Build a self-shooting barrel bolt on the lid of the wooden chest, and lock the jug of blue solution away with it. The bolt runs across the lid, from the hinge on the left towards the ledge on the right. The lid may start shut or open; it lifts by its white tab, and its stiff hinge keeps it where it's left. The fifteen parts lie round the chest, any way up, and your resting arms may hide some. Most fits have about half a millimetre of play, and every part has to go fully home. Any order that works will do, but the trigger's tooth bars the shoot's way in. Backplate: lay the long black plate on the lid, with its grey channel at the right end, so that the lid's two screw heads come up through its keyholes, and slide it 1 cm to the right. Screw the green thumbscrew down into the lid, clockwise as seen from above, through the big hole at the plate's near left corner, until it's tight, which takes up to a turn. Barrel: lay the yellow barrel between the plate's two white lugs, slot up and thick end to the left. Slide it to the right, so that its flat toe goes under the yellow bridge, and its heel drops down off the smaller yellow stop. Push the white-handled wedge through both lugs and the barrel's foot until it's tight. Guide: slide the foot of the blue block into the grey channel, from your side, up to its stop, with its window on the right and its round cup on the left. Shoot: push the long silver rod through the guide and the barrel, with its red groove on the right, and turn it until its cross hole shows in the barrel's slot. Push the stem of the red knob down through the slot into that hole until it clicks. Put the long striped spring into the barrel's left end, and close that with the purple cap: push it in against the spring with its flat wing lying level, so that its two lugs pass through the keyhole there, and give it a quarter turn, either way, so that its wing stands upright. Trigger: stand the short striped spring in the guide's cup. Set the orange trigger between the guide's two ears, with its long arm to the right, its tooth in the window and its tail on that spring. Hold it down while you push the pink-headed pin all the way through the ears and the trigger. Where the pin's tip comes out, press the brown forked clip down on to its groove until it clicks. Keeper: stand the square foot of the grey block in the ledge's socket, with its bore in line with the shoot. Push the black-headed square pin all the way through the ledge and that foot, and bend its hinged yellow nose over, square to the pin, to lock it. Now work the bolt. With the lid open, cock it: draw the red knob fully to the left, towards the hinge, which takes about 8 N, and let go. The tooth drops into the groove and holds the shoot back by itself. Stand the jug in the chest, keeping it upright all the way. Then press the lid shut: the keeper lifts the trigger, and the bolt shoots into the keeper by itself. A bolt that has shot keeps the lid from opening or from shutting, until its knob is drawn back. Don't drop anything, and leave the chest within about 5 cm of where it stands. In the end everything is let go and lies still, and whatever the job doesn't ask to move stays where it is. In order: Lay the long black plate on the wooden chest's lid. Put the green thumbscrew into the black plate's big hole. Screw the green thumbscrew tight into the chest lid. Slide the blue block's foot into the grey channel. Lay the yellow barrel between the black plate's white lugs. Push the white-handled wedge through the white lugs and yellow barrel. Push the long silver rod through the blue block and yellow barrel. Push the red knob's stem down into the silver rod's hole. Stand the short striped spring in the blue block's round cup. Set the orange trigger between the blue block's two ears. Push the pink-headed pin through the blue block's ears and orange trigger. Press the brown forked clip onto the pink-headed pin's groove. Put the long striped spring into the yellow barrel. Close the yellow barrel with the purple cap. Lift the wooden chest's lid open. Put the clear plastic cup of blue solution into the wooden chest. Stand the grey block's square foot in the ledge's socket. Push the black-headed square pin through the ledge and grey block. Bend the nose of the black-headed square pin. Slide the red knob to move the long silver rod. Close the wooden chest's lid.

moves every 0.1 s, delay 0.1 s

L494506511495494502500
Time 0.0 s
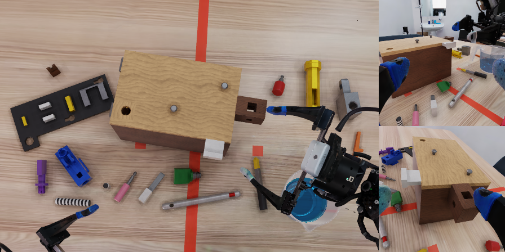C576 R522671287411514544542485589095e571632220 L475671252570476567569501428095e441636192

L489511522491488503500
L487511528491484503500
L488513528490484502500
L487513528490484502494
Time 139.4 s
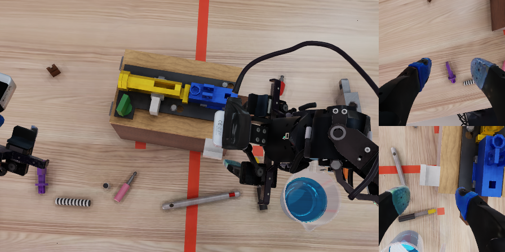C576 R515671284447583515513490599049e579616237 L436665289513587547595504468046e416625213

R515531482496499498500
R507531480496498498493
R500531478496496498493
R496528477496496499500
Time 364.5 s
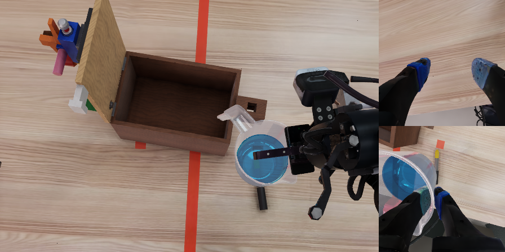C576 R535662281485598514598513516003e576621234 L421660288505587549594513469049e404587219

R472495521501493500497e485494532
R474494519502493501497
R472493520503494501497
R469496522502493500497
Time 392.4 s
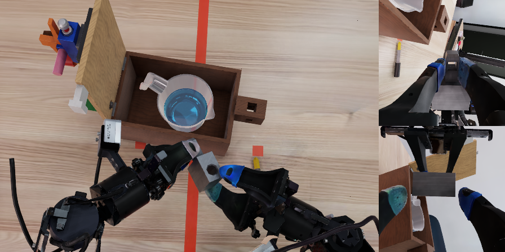C576 R506662272411483543528407522060e565636211 L503664281576535555528406521014e454643200

R492497504e489506495
R495496505
R496498501500500501460
R499499501500500500460
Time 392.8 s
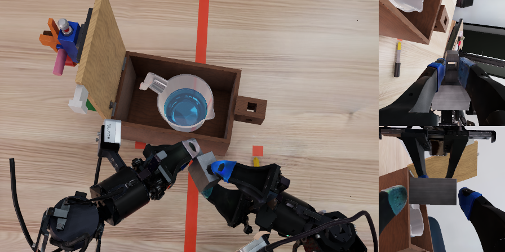C576 R503661273411482543529407521046e563637210 L502665281576535555528406521014e454643200

R500500500500500500460
R500500500500500500460
R500500500500500500460
hold
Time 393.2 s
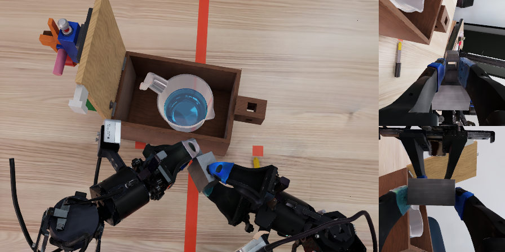C576 R503661273411482543529407521046e563637210 L502665281576535555528406521014e454643200

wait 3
L500499500501500500514
L500499500501500500511
L499500500500500500508
L499502499
L499502499
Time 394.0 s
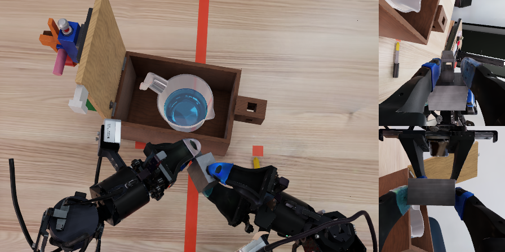C576 R503662272411483542528406522046e563637210 L503664281576534556527406520024e453642199

hold
L493499495
L488496492
L487496491
L492499494
L494499495
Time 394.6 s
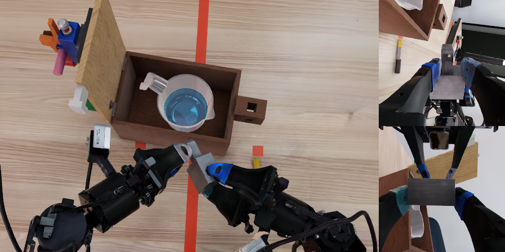C576 R503662272411483542528406521046e563637210 L499662279576534556527406521024e452641197

L493498495e505498495
L492498495e506498494
L493498496
L494498496
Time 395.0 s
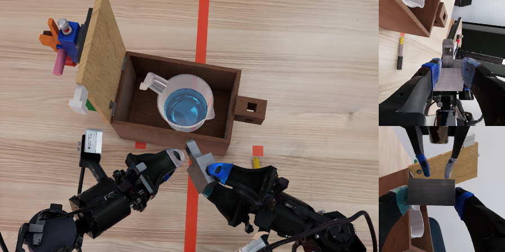C576 R503662272411483542528406521046e563637210 L496661277576534555527406521024e453640195

L494498496
L496499497
L498500498
hold
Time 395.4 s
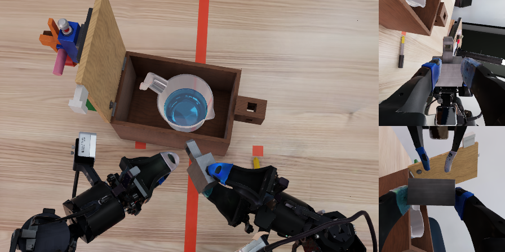C576 R503662272411483542528406521046e563637210 L495661276576534556527406521024e452640194

hold
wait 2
R501499510496507502490 L489503502503503507500
R502498520492514504490 L479505505505506514500
R502496522492516507490 L473506507505506518500
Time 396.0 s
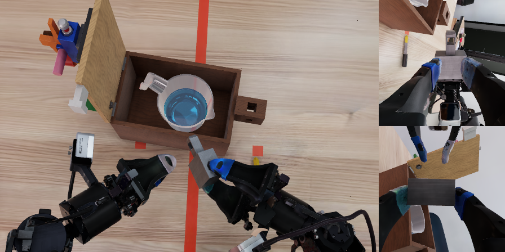C576 R504662277416484552532408524046e562638209 L491662276575539553535408518024e450640195

R502496520492515507490 L473504509506506518500e488503512
R502497520491516507490 L474504508505506517500e491503512
R502496520492516507490e483506489 L475502510505505516500
R502496519492515507490e481506490 L475501509505506517507
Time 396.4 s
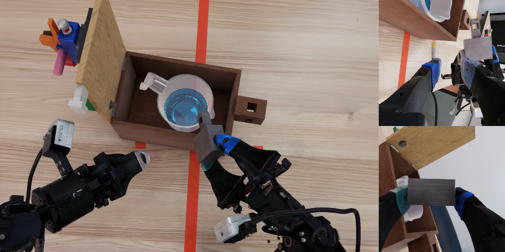C576 R506662286432486572546415526046e558639206 L481665278569553550557418508024e443640199

R503496519492515507490 L474501509505506517507
R503496518491515507490 L474501509505506518508
R504495518491515508490 L473502509504506518500
R504494517492515509490 L473501509504506517506
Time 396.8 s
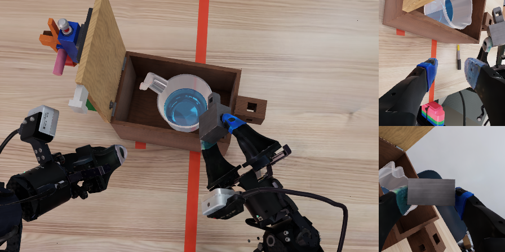C576 R508662294451492587559423526046e551641204 L471666280559566547575434498034e436638203

R504495517491515508490 L473500509504506517500
R504494516491514508490 L473499509504506518506
R505493516492514509490 L472499509504505518500
R506494515491513509490 L472499509503506517506
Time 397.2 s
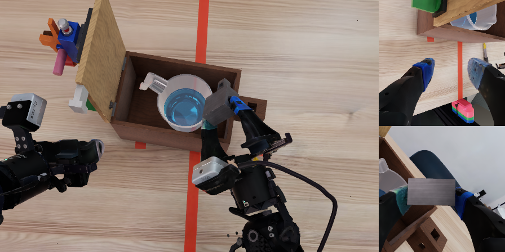C576 R511662300471501596572434522046e545643203 L461666283546576546588454488041e429635207

R506495513490513509490 L472499508503506517505
R507494512491513509490 L470498509503506518506
R506494511491513509490e493502507 L470498508503506517500
R506494510490512509490e497502509 L470498509504506517500
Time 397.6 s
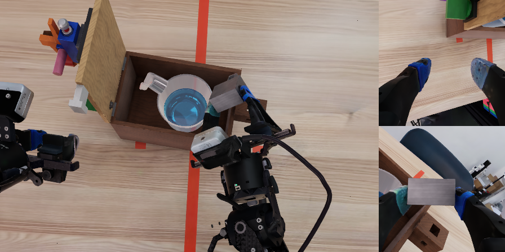C576 R515663304488514598582445518046e540643204 L451666285534582546594473479048e423632210

R505491510492511509490 L470498509504506517500
R506490509492511509490 L470497509503506517500e484484507
R505491508490511510490 L470497509503506517500e484484507
R506490507491511510490e500502515 L482497506502504511500
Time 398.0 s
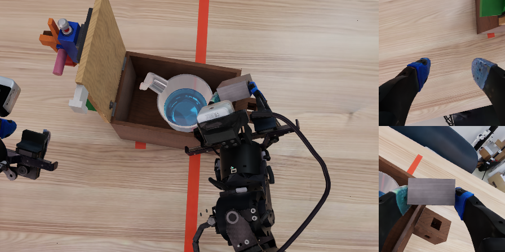C576 R518664306503533594591461511046e537644207 L438665288516587547595500469048e418627212

R505489506491511511490e505502518 L494498503500501504500
R505488504491508509490 L499499502
R508488504491509509490 L500499502
R507490501491510510490 L499500502
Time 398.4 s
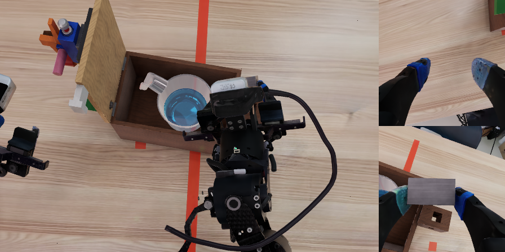C576 R521663306510551586597476502046e536645213 L437665289514587548595503468048e416625213

R506490500490510510490e503500519
R506491498490509510490e509500522
R508489500491508508490
R510491498491508508490
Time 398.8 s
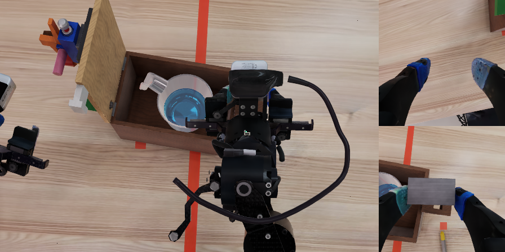C576 R523663303512568573599490492046e536645218 L437665289514587548595503468048e416625213

R508492498493508508490e504499514
R504493499496506507490e506499512
R505496501498503503490
R505500501498502501490
